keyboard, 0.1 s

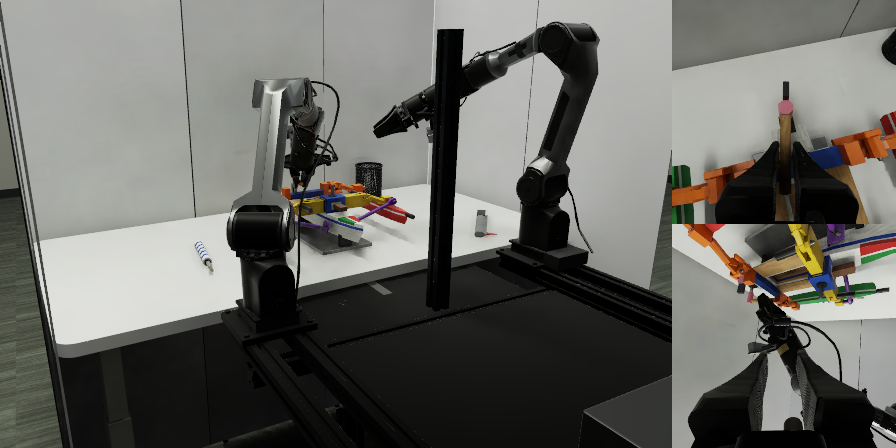R 101 194 1365, -85 51 13, -7 13 -99, 24. L -95 333 1448, -14 81 56, 96 -2 26, 10. Camera 453, 0 29 96, 100 1 0

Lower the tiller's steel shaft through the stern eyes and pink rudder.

L> f2 x4
